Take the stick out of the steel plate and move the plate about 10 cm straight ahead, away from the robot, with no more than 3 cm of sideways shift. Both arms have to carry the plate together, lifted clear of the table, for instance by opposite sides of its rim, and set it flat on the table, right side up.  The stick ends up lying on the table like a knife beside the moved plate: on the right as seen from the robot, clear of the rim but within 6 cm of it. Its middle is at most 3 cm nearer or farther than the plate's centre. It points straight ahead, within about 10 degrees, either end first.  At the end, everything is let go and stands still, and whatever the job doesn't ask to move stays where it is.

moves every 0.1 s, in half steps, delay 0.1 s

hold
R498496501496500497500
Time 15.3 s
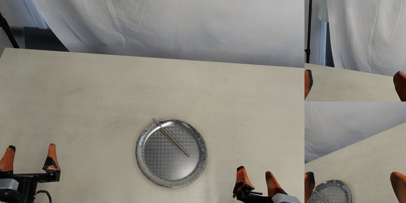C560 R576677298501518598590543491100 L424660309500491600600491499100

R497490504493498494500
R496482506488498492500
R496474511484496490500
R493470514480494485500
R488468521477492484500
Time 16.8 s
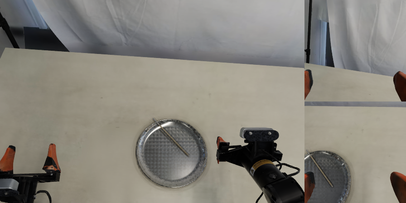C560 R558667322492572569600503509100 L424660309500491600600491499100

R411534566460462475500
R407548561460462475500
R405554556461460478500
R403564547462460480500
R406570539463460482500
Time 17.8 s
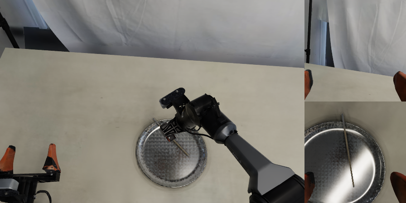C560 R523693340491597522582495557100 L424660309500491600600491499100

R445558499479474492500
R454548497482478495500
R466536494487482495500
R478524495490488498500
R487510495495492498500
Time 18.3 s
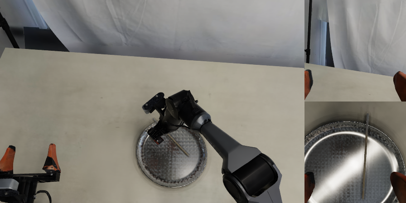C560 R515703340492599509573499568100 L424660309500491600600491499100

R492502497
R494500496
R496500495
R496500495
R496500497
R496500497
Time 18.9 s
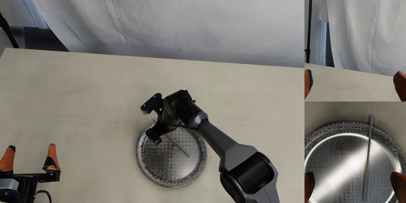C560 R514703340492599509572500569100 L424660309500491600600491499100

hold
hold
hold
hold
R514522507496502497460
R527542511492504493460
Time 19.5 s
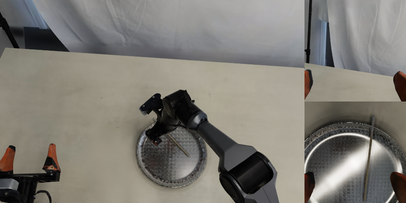C560 R514704340493599508572500570086 L424660309500491600600491499100

R535560514489504490460
R544566519489506490461
R540568519490506489475
R533570518490506489490
R521564512494504492500
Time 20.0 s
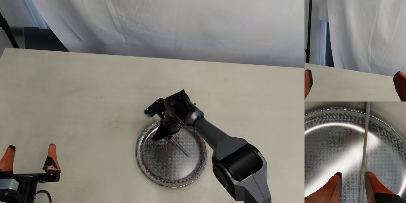C560 R520718341499600497574502568029 L424660309500491600600491499100

R514556511500504496500
R510540513
R510530513
R512520508
R512512508
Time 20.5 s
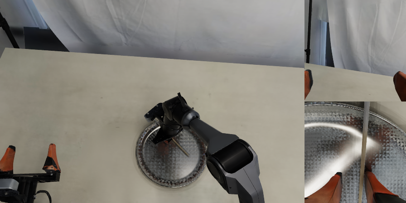C560 R520726341500600496574502567029 L424660309500491600600491499100

R512508508
R512506508
R512504508
R512504508
R511504506501502497472
R508502503501500497472
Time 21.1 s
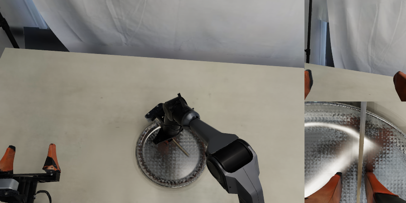C560 R521726342501600497574501567009 L424660309500491600600491499100

R504502500499500498486
hold
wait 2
R500486500
R500472500
R498440501503500501497
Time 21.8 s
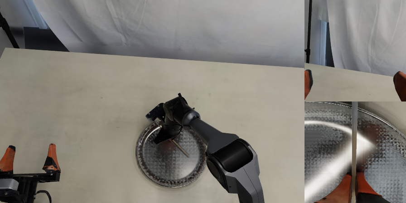C560 R522726342502600497574501567004 L424660309500491600600491499100

R498410501
R497420504
R497444504
R498472501
R500482500
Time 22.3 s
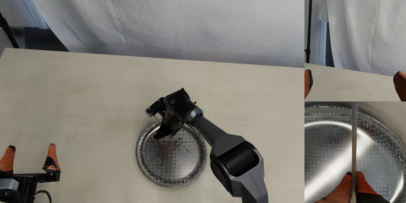C560 R521717342501600498574500567004 L424660309500491600600491499100

R498482501
R498482501
R499484503
R499488503
R499494503
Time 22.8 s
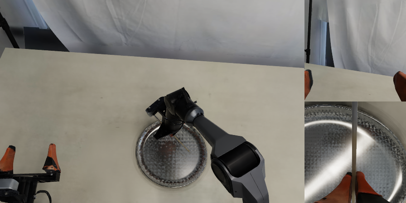C560 R521715343501600498574500567004 L424660309500491600600491499100

hold
hold
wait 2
R529498506501514502497 L501506513486500498500
R559496512500530500497 L501514526471498496500
R556496511500528500497 L500510524473498495500
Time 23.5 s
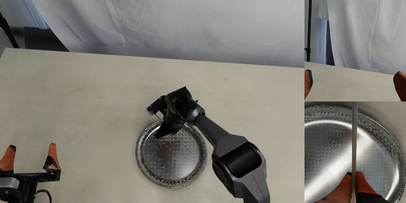C560 R525714344501600498578500563004 L424661311499498600600491500100

R562500511500532500497 L505510524471500494500
R569500510500536500497 L509516529466502494500
R554502508500530500497 L509512524471502496500
R561504513501532502497 L512516525470502496500
R567506515501534502497 L515520528466502494500
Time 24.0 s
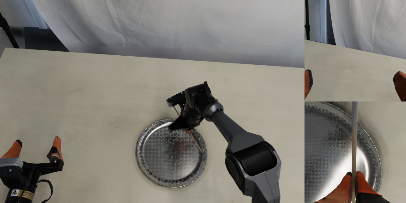C560 R538713346501600497590500543004 L426665316500519598599489502100

R554506512501530502497 L514516525472502493500
R560510514501534502497 L518520525471504494500
R564512514501536502497 L523524527465506496500
R552512511501528502497 L519516522474506497500
R556520511500532500497 L525518521471508496492
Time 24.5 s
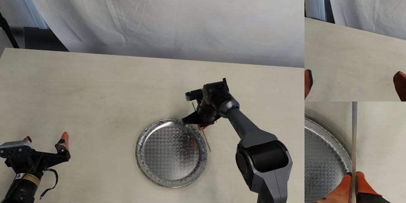C560 R553713349501600497598500519004 L430672321503544590599486504098

R561530513500536500497 L529524524467510496492
R549528510500530500497 L525518521473508495495
R544552508500526500497 L529520520473508495486
R537576505498524501497 L533522520469508495487
R530576504498520501497 L530520517474508497494
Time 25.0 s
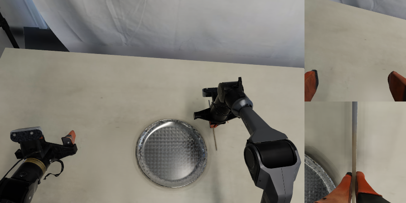C560 R562718351500600498600500501004 L434677324508560579599484503080

R518564500498512501497 L541524516469510495486
R504550500 L550528517465512492487
R497534499 L559534517460516490481
R496526497 L563536517458518491487
R497520495498502501521 L570536514459520488481
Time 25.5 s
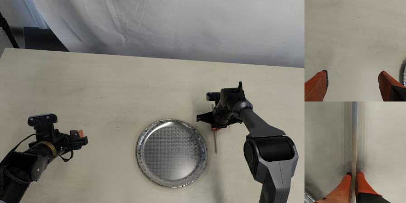C560 R565724352500600498600500496004 L443684327517579560598479500055

R497518495498502501521 L573538510458518486486
R497518495498502501514 L577540508459518484481
R498516496 L580540507459520484486
R496510497 L584542505463520482489
R497506499 L585542502465518481495
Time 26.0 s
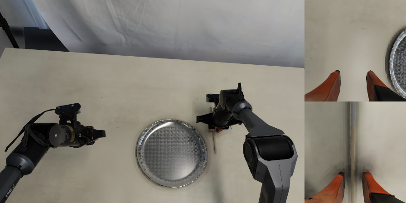C560 R565727351500600497600499495023 L458694329530590530595469497027

L567532502475514485500
L566534500477512484500
L569538501477512484500
L571542500477514484500
L553526500485510487500
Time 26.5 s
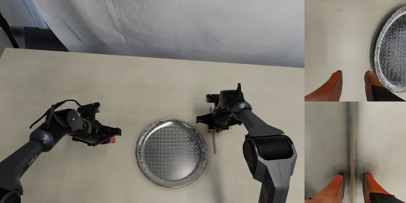C560 R565727351500600497600500495023 L471704329542590509591459496025

L546522499489508490500
L542520500491506491500
L542520500491506491500
L536518501493506490500
L532514503496506491500
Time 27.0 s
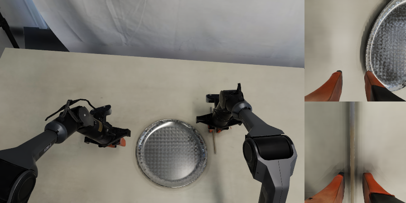C560 R565727351500600497600500495023 L477709328546589502589454497025

L529510504497504493500
L525506506497504495500
L522506505
L522506505498504496500
L524508504497504495500
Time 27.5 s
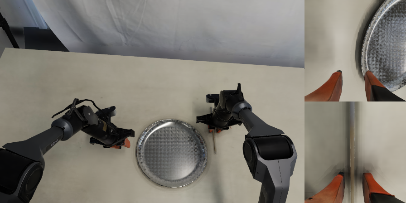C560 R565727351500600497600499495023 L481712328548588498588452497025

L520504504
L515500504
L511496504
L509496505
L508496503
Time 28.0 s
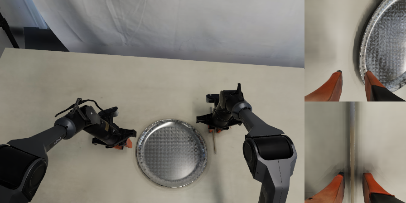C560 R565727351500600497600500495023 L482713329549587497587451497025

L508496503
L508496503
L505498502
hold
hold
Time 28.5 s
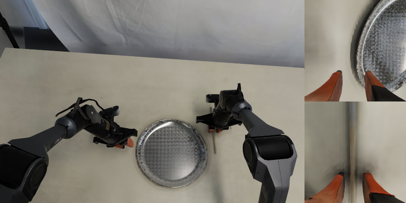C560 R565727351500600497600500495023 L483712329550587497586450496025

hold
R499476494499500503500
R499452489499500507500
R497432470500498520500
R499418456502498532500
R498426439501498539500
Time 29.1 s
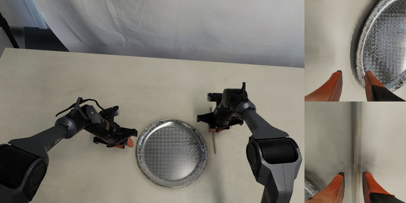C560 R564720348491600498599509495023 L483712329550587497586450496025

R496436429502498541500
R492452426501498539500
R489464434503498534500
R490472445503498530500
R492478464503496521500
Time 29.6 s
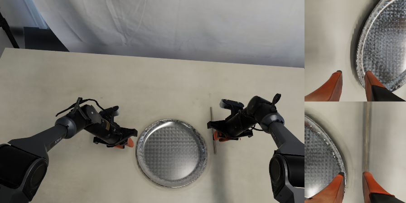C560 R563712335466594499594534493023 L483712329550587497586450496025

R492486473503496516500
R489492476502498514500
R490496478502498514500
R492496484504498514500
R494496487505498511500
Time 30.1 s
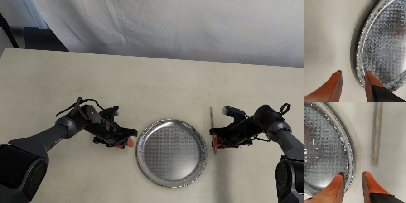C560 R560712329457590498590543493023 L483712329550587497586450496025

R495496489505498511500
R495496489505500511500
R497496493506500508500
R499492498504500505500
R502490504
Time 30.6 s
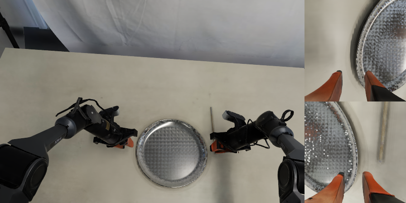C560 R559713326451587498587549493023 L483712329550587497586450496025

R504490503
R502490504
R503490505
R502492504
R503494501
R501496502
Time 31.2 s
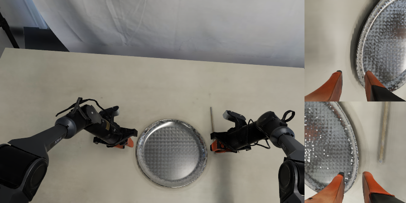C560 R559712327451587499587549494023 L483712329550587497586450496025

hold
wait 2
R489524501 L520522500
R478548501 L539544499
R476562500 L546554503
R474564497 L537550509
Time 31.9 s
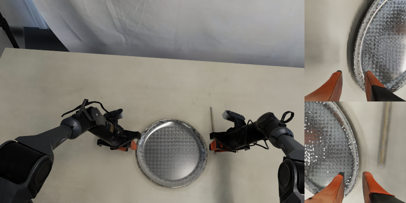C560 R558716328450587501587550494023 L488718327550586494586450496025

R473560495 L529544511504496500500
R476548496 L520534510506496499500
R480540496 L514526511506496499500
R489528494 L506514508
R495520494 L500508504
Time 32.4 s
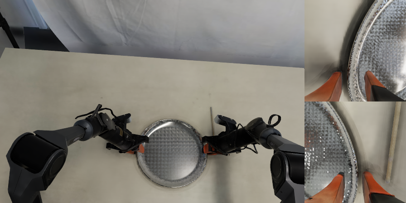C560 R554723328450587501587550495023 L493724328551586497586449496025

R496516491 L497506504
R496514491 L495506503
R496514491497498499495 L495506503502498504495
R497514493497498499495 L496504502501500502495
R497512493497498499492 L496504500499500503492
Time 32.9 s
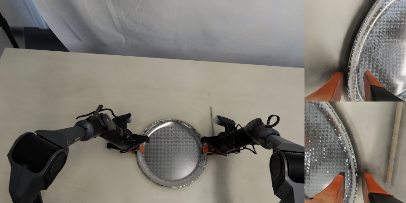C560 R554724328450587501587550495019 L493724329551586498586449496021

R498508496497500499492 L496504497499500503492
R499504498500500500493 L497502499499500503492
R500500500500500500495 L497502499501500502494
R502500499500500500495 L499500498500500500495
R502500499500500500495 L500500500500500500495
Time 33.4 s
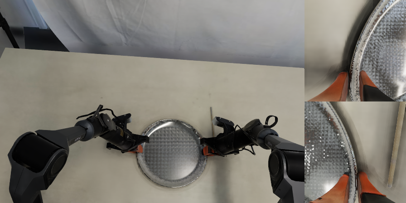C560 R553725327450587500587550495010 L492725329550587498586450496011

R502500499500502500495 L499500498500500500495
R502500499497502499495 L500500500500500500495
R502492499497504499506 L500490500500500500506
R502480499 L499480498
R502462499 L500462500
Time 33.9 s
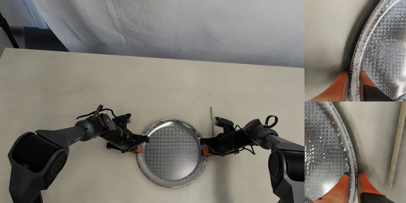C560 R553725327451587500587549496009 L492725329550587498587450496011

R500444500 L500444500
R502450504 L502452504
R502464510 L503466507
R503476512 L504478509
R503480512 L504482509
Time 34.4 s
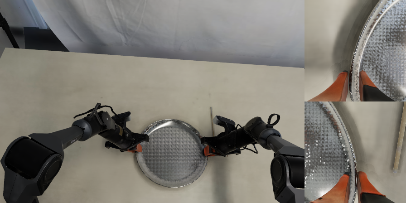C560 R553720326451587498587549493009 L492720328549587497587451497010

R503480512 L504482509
R502484510 L504484509
R502490508 L503486505
R500494504 L502490504
L502494499
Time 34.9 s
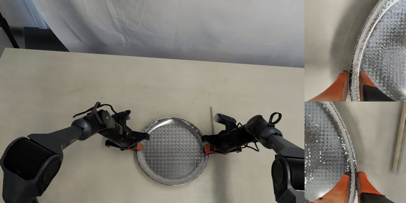C560 R553718327451587499587549495009 L492718329549587498587451497010

hold
hold
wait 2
R500500529 L502498528
R502500556 L502498556
R502502574 L504502575
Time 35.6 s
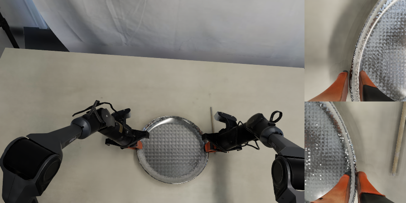C560 R553717332451587501587549496009 L493717333550586499586450496010

R500508575 L503508578
R499514569 L502514570
R498518558 L500516562
R497518546 L499518549
R496526530 L498526534
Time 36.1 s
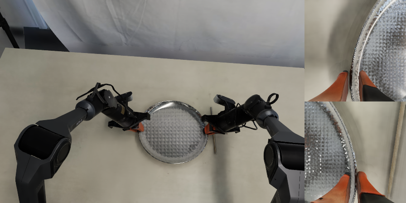C560 R555718348450587502587550495009 L494718349551586498586449496010

R496530520 L498530523
R497532512 L497532517
R496530511 L497530512
R495526509 L497526512
R495524509 L497526512
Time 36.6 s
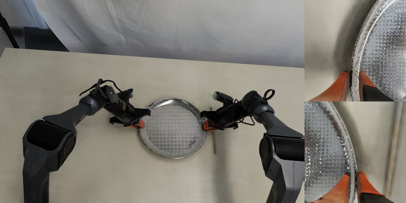C560 R555722351450587501587550494009 L494721352550586497586449497010

R494522507 L498522510
R495522504 L499524507
R495524503 L498524505
R496520500 L497520504
R496520500 L496520502
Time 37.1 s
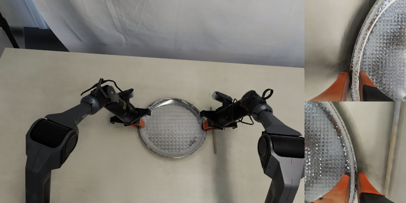C560 R555723352450587500587550494009 L494723353550586497586450496010

R496518500 L496520502
R496518500 L496520502
R496518500 L496518502
R495518498 L498518501
R495516498 L498516501
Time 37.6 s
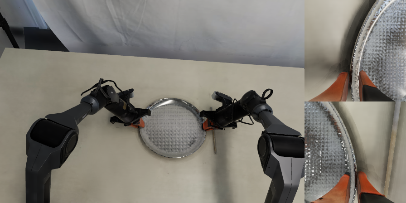C560 R555724352450587500587549495009 L494724353550586497586449495010

R495514498 L497514499
R496510495 L497510499
R496506497 L499506498
R498504496 L499504498
R498504496 L498504496
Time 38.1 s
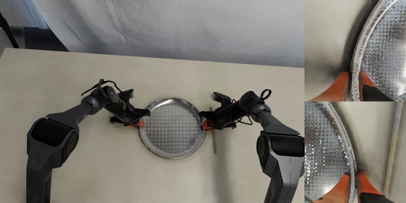C560 R555725353451587500587549495009 L493725354550586498586450495010

R498504496 L498502496
R498504496 L498504496
R498504496 L498502496
R498504496 L499502498
R498504496
R498502496
R498502496
R498504496
R498502496498500501514 L499502498500500500514
R499502498498500501514 L499502498500500500513
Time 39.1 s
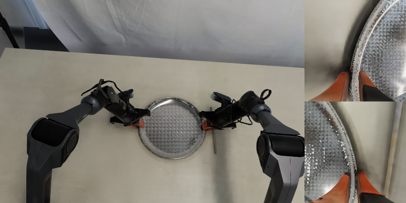C560 R554725352451587500587549493013 L493725354550587497587450497015

R500500500502496499508 L500500500502502499507
R500500500500500500500 L500500500500500500500
R500500500
hold
hold
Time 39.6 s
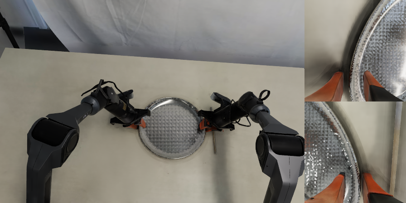C560 R553725352449586500585550486021 L494725353551586497586449498022

R504500500504494498500
R504500500504494498500
R515488500504494498500 L494488501
R524476500 L485476500
R535448499505500497506 L477448502500500500506
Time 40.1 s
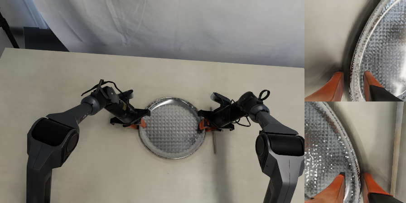C560 R553725352449586500586550488022 L493725353550586496586450499023

R546420499510502498506 L468422502502500499506
R546388503514506498517 L474390506504502498516
R536368505517508499514 L484370508505502497513
R523398502513506500507 L493400508505502497506
R516434501509502500500 L499434507
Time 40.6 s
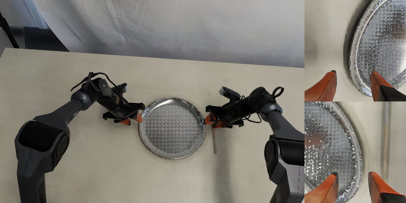C560 R558710352450586506586550488039 L488710353550586495587450500039

R514462502506500499500 L502462508
R512470503 L502472508
R512470503 L502472510505500497500
R512470503 L502472510505500497500
R511474504 L502474508
